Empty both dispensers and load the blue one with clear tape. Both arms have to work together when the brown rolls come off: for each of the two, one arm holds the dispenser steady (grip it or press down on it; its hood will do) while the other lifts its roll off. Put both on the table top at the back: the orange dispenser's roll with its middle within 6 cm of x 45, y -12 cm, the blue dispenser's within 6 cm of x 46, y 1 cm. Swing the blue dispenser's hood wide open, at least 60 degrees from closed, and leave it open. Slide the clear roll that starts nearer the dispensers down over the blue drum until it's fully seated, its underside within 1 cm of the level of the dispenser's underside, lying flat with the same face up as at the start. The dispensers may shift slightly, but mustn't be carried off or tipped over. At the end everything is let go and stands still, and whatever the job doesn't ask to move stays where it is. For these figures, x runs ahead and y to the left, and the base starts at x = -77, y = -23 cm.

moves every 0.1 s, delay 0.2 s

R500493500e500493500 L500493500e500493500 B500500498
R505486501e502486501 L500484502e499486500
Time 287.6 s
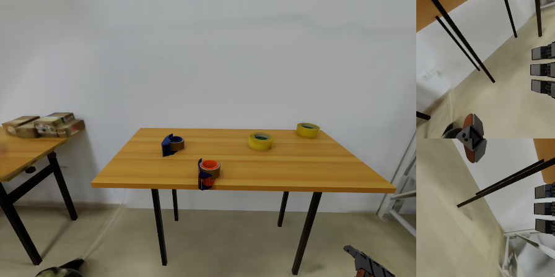C525 R608687359486580559401492487114e604646244 L398699344470527591595504530121e386644253 E500524

R505482501e502482501 L500480502e499482500
R503482500e501482501 L500481502e500482500
R503482500e501482501 L500482502e500482500
R503482501e501482501 L500481501e500482500
R503482501e501482501 L500481501e500483500
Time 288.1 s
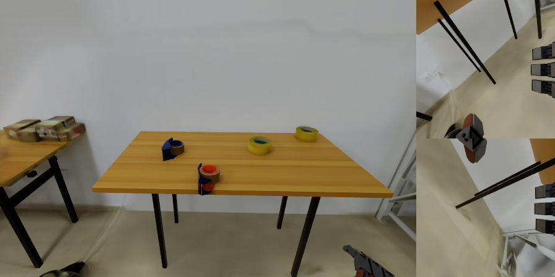C525 R607686357486580559401492487114e602646242 L397698342470527591595504530121e384644250 E500524

R503482501e501483501 L500482501e499483500
R503483500e501482501 L500481501e499482500
R503483500e501482501 L500481502e500482500
R503482501e501482500 L500481502e500482501
R504482501e502483500 L500482501e500483500
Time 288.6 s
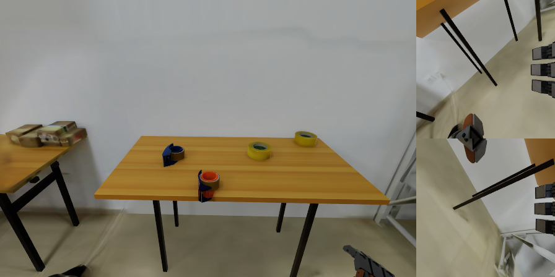C524 R610685356486580559401492487114e606645242 L400698341470528591595504530121e388643249 E500524

R503482500e502482501 L500482501e499482500
R503482500e501482501 L500481502e499482500
R503482501e501482501 L500481501e500482500
R503483500e501483501 L500481501e500483500
R503483500e501482501 L500481501e499482500
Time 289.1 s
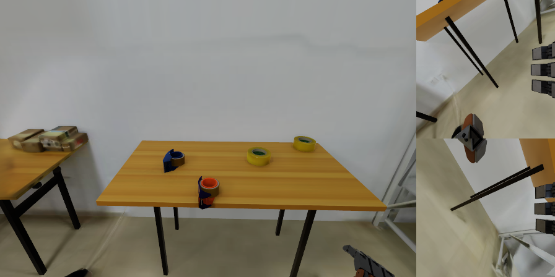C525 R613688358485580559401492486114e610648243 L404701340469528591595504531121e392646248 E500524

R503482501e501482501 L500482502e499482500
R504482501e501482501 L500482502e500482501
R503482500e501483500 L500481501e500483500
R503482500e501483500 L499481501e500483500
R503483500e501483501 L500482501e500483500
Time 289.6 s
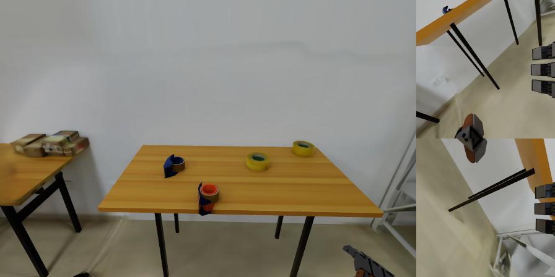C525 R612687356485580559401492486114e608647242 L402700338469528591595504531121e390645247 E500524

R503490501e501490502 L500489502e499490500
R503497501e501497501 L500496502e499496500
R503500501e501500501 L500498501e500500500
R503500500e502500500 Le500500500
R504499500e502500500 Le499500500
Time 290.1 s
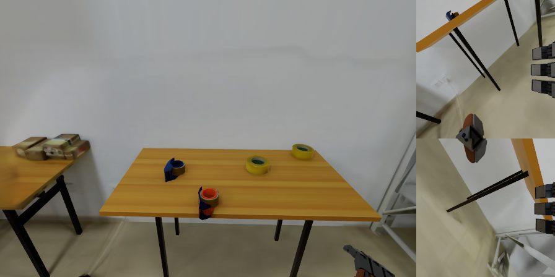C525 R608685358486580559401492487114e604645244 L398698343470528591595504531121e386643251 E500524

R504499501
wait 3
R494495501499497499500 L505495500497498498493
R488490502498494497500 L511489499495497497493
R476479505495487494500 L522477497490493493500
R465470508493481492500 L532469495484490490500
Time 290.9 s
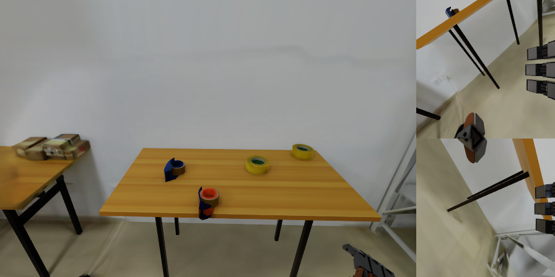C525 R607683359486580558401493485114e607644242 L399697342468531589594504533114e388643253 E500524

R456462509491476491493 L542459496481488487500
R451458510489474489493 L546454495478486485500
R447455510490472488500 L548452495477486485500
R449455511490472489500 L549451496477485485500e537484530
R448456511489472489493 L550452496478485484500e533484523
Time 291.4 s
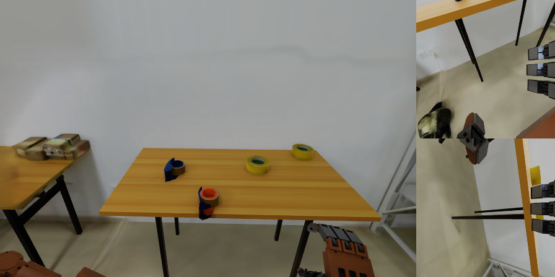C525 R585665363481591537415504447108e627639235 L418678338460567563585501553114e404640267 E500524

R449456511489473489493 L548453496479486484500
R446455511490472490500 L548453496478486485500
R444453510489471492500 L548453494477485485500
R440448511488469490494e564411628 L549453494477485485500e529487499
R441447510486467486493e551384636 L548453494477485485500e524492492
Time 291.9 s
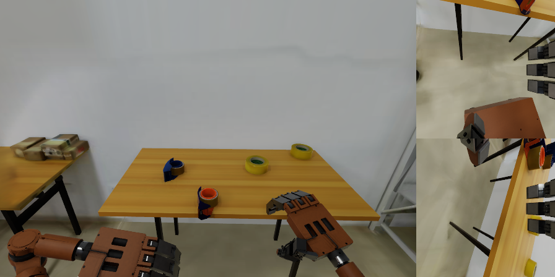C525 R560644369490599513449506414100e639631247 L444653335472595515568509573114e425630278 E500524

R454452510487471487500e529396610 L544455496480485486500
R468456511489477487500e507425578 L543459495480486486500
R481466508492485492500e498457545 L534468496484489489500e503509480
R485470506495490497500e496476528 L523477498488492493500e497512484
R490479503497494501500e496496514 L512486498493496496500e497512494
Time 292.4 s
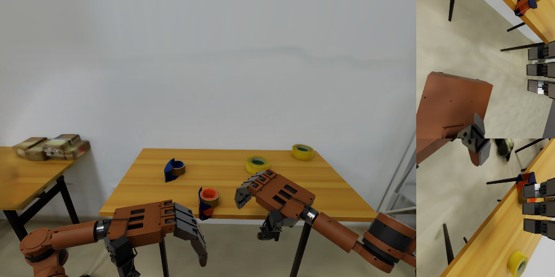C525 R540631373504600499482500402093e653606285 L468630332499595470550526582114e439625275 E500524

R494491499498498503500 L505498500
R497498497
Le496506499
Le495506499
hold
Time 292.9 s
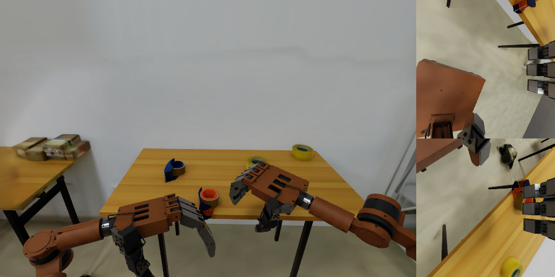C525 R537625374504600496489496401093e651602290 L473625331506592462547531583114e437628270 E500524

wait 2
B505501500
B509503500
B514504500
B517505500
B519506500
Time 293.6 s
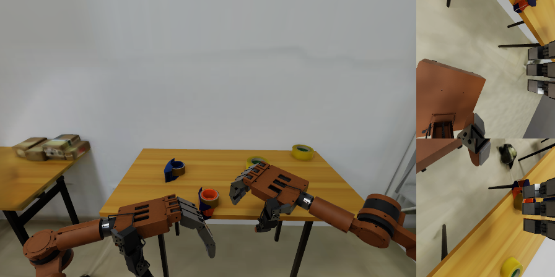C525 R537625374504600496489496401093e651602291 L473625332505592462547531583114e436629270 E500524

B519506500
B519507500
B519507500
B519507500
B519507500
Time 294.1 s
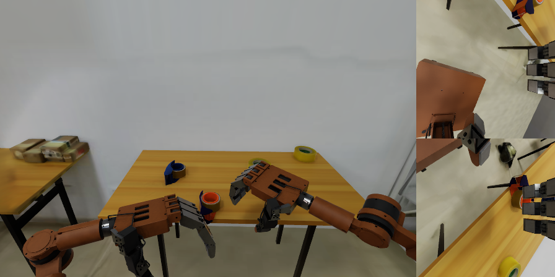C525 R540628373504600496488496401093e653605288 L475628331505592462548531582114e438632269 E500524

B519507500
B519506500
B518506500
B518506500
B518506500
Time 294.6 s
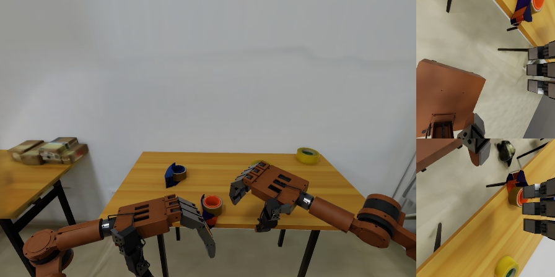C525 R540632376504600496489496401093e655609293 L476632333506592462547531583114e439636271 E500524

B519507500
B519507500
B519507500
B519507500
B519506500
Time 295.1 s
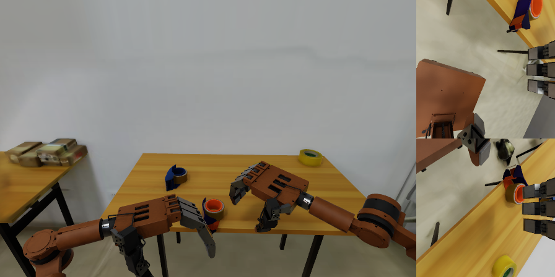C525 R539628372504600496488496401093e653605288 L474628330505592462547531582114e438632268 E500524

B519506500
B519506500
B519507500
B518507500
B518507500
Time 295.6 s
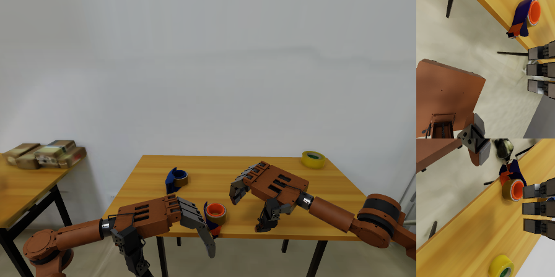C525 R537625374504600496489496401093e651603290 L473625330505592462547531583114e436630269 E500524

B518507500
B519506500
B519506500
B519506500
B519507500
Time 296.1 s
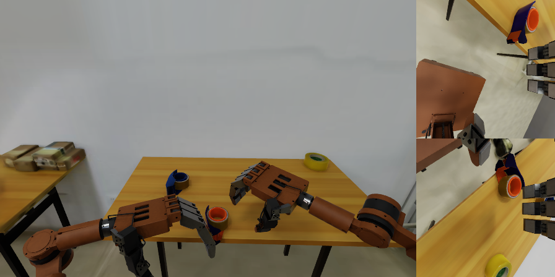C524 R540627373504600496489496401093e655604290 L476627330506592462547531583114e439631268 E500524

B519507500
B519507500
B519507500
B519506500
B519506500
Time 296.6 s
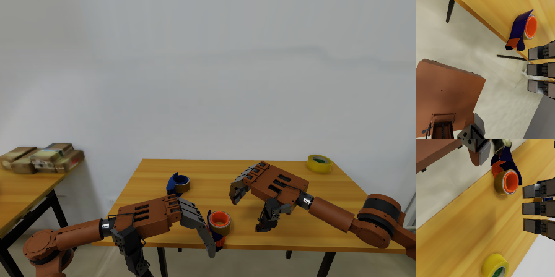C526 R544628369504600496488496401093e657605285 L479628327505592462548531582114e442632266 E500524

B519506500
B518507500
B518507500
B518507500
B519507500
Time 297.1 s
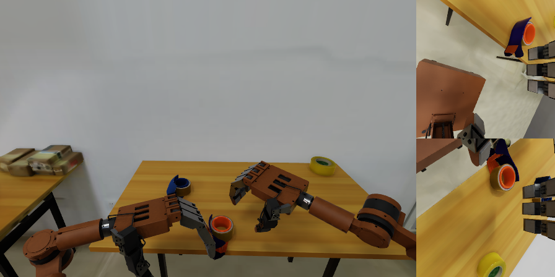C525 R538628371504600496485496401093e649605284 L472628331504592462550531581114e433632271 E500524

B519506500
B519506500
B519506500
B519507500
B519507500
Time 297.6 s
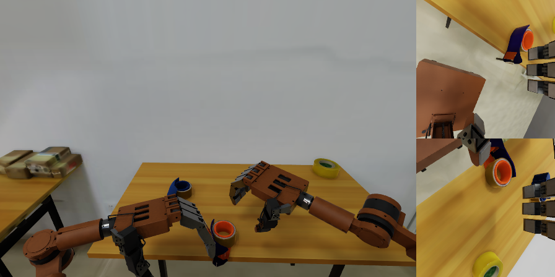C524 R539627374504600496489496401093e654605290 L475627331505592462547531583114e438631270 E500524

B519507500
B519507500
B519506500
B519506500
B514505500
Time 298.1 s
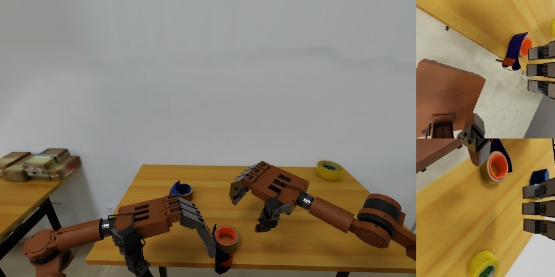C525 R539629373504600496489496401093e653607289 L474629330506592462547531583114e438634268 E500524

B509504500
B504503500
hold
hold
hold
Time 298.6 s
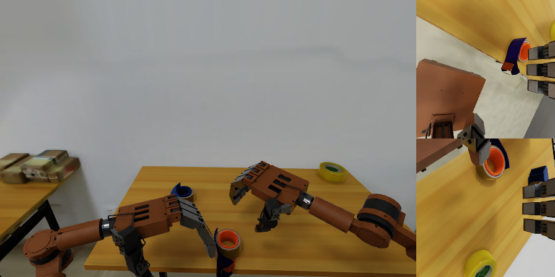C526 R539631371504600496488496401093e652608286 L474631328505592462547531582114e437635267 E499527

E460604
E460604
E485558
E499513
hold
hold
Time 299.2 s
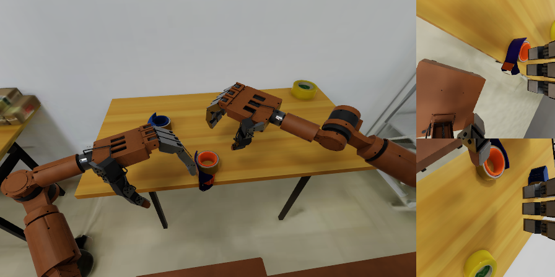C545 R521623372505600496502496400093e645601304 L463623321510592463535531588114e435627255 E492545

R495504497 L505505499
R490508494 L511509498
R482516488499499500500 L519516496e497511477
R475522484 L527521494e496514469
R477520485e477530489 L525521494499499500500
R481517487500499500500 L521518495
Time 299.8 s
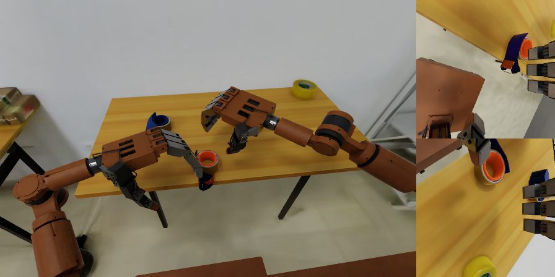C545 R515627369505600496503496400093e641606303 L469628320511593464535531588114e435629249 E492545

R489509492 L512510497e489509486
R496503498 L504503499e478512491
Re496506497
Re497505497
R499500498
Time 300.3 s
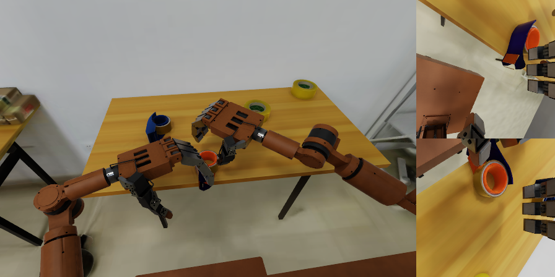C545 R507626371505600496506496400093e633608309 L475627324512592463533532589114e432627246 E492545

hold
hold
hold
hold
hold
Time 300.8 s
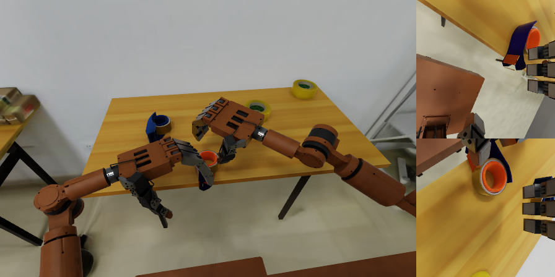C545 R507626371505600496505496400093e633609308 L475627324512592463532532589114e432627246 E492545

hold
hold
R500503500 L499503499
R500506500 L499506498
R500512500 L500510499e480509492
R499518500 L500514499e474512489
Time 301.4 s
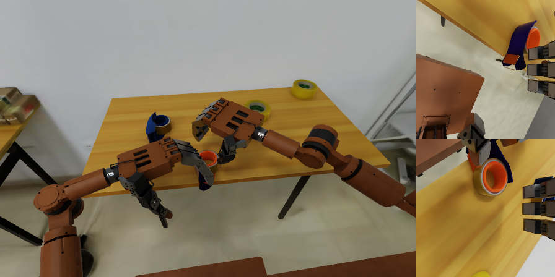C545 R507627371505600496505496400093e633609308 L475628324512592463533532589114e431627245 E492545

R499523500500501500500e496510491 L498516499
R500526500e497511490 L499516499501500500500
R500521499 L500512499e485506493
R500515499 L500508499e481506495
R499509500 L499505500
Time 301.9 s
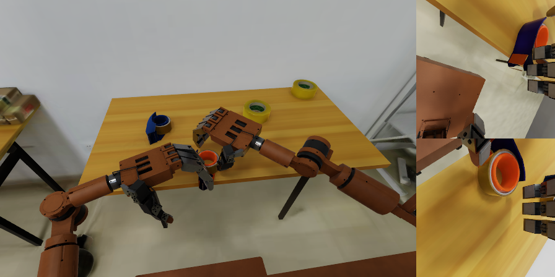C545 R507637371505600496504496400093e632612305 L475634323512593465533530590115e425630241 E492545

R500504500 L500503500
R500500500500500500491
R500500500500500500491 Le487503500
R500500500500500500479 Le485503499
R500500500500500500477
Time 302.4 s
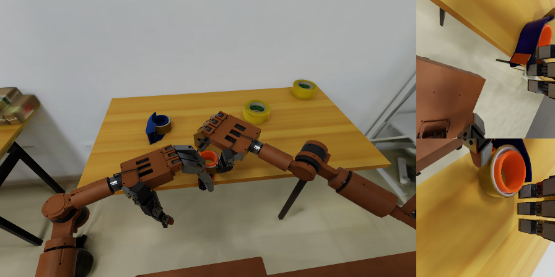C545 R506640371505600496505496400083e632613304 L475635323512593465533530590115e420632240 E492545

hold
hold
hold
hold
hold
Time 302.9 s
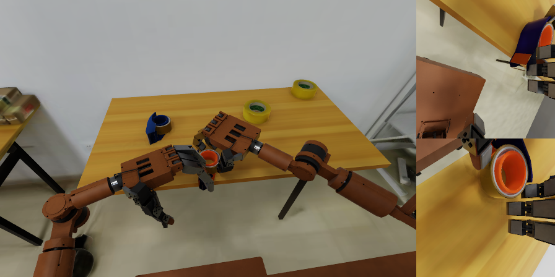C545 R506641371505600496505496400061e632613304 L475636323512593465533530590115e417632239 E492545

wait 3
L499501500
L500502500
L500503500
L500503500
L500502500e492502500
Le491502500
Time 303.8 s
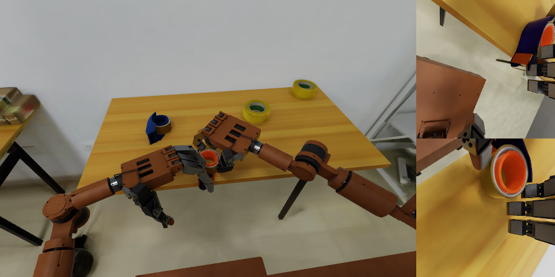C545 R506641371505600496505496400061e632613304 L475636323512593464533530589115e417633239 E492545

hold
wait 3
L500502500
L500503500
L500503500
L500503500
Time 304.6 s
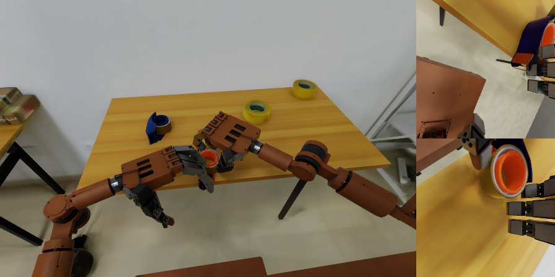C545 R506641371505600496505496400061e632613304 L475637323512593465533530589115e415633239 E492545

L500503500
hold
hold
Le495501500
Le495501500
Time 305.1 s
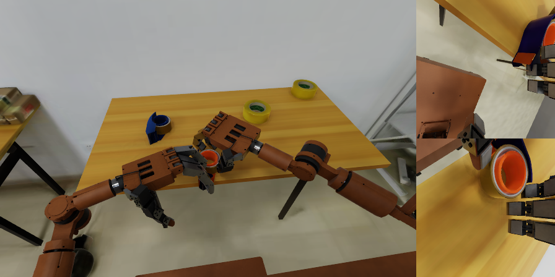C545 R506641371505600496505496400061e632613304 L475638323512593465534530589115e415633239 E492545

hold
hold
hold
L499499500
L499497500
L500495500
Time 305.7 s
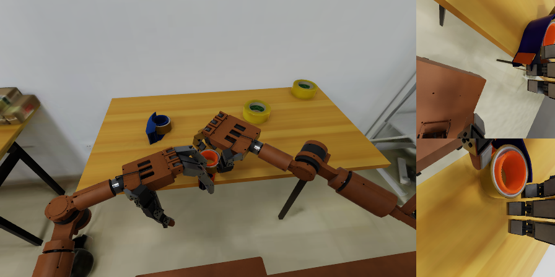C545 R506641371505600496505496400061e632613304 L475638323512593465533530589115e414633239 E492545

L500494500
L500495500
L500496500
hold
hold
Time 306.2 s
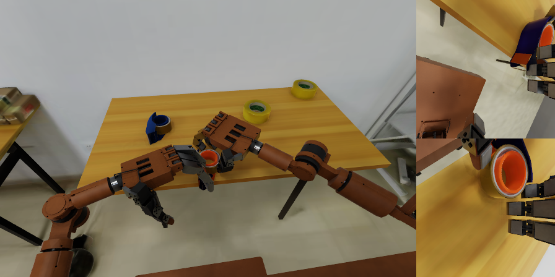C545 R506641371505600496505496400061e632613304 L475636323512593465533530590115e413633239 E492545

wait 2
L500498500
L500496499
L500495497
L501495496
L501497496
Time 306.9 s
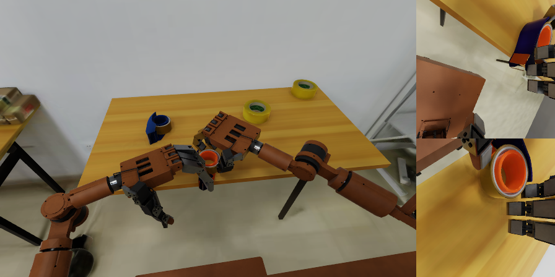C545 R506641371505600496505496400061e632613304 L475634323512593464533530590115e413633239 E492545

L501501495
L501503497
L500504499
L500503499
hold
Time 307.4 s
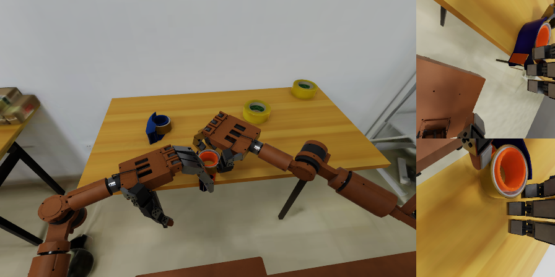C545 R506641371505600496505495400061e632613304 L475634321512593465533530590115e413633238 E492545

hold
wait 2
R500497500
R500495500
R500489500
R500483501
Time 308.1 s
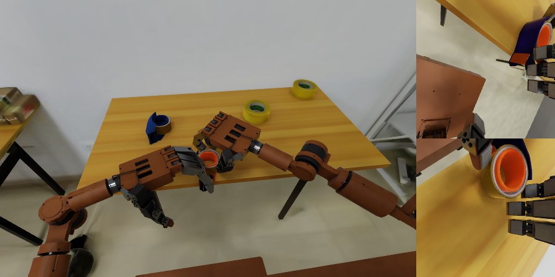C545 R506640371505600496505495400061e632613304 L475634321512593465533530590115e413633237 E492545

R500475500
R500468500
R500469501
R500472500
R500481500
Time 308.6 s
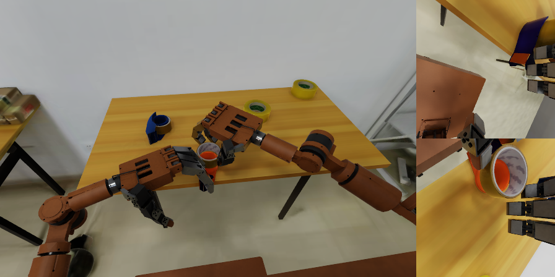C545 R506628371505600496505496400061e631611306 L475634321512593465533530590115e413633237 E492545

R500489500
R500495500
hold
hold
hold
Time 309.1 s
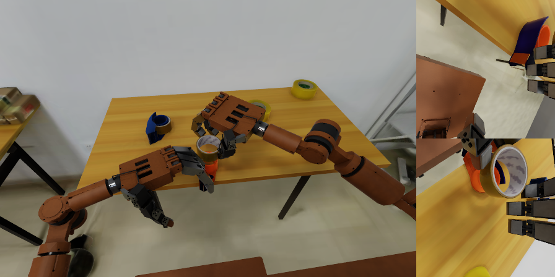C545 R506621371505600496505496400061e631610308 L475634321512593465533530590115e413633237 E492545

L500495500
L500490500
L500482500
L500475501
L500478501
L500481501
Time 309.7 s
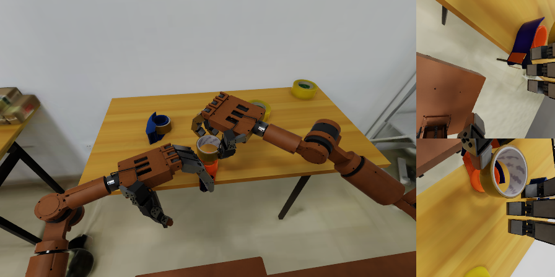C545 R506621371505600496505496400061e631609308 L475629320512592463533531589114e413633239 E492545

L499490501
L500497501
hold
hold
hold
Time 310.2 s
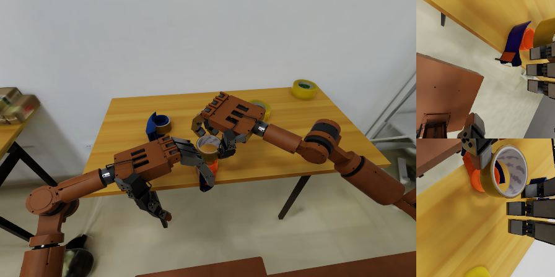C545 R506621371505600496505496400061e630609309 L475623321512592464533531589114e413633242 E492545

hold
B505503500
B509506500
B514508500
B516510500
B517511500
B517511500
B517511500
B517511500
